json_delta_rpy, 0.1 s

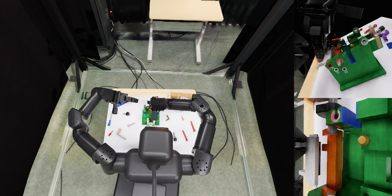R 516 -15 105, 50 0 -87, 0 100 0, 7. L 482 128 185, 5 -89 -45, 44 43 -79, 14. Camera -88 36 1337, 46 1 -89, 3 -100 1

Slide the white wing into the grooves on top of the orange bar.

{"right": {"position": {"x": -0.2, "y": 0.3, "z": 0.6}, "grip": 0.00}}
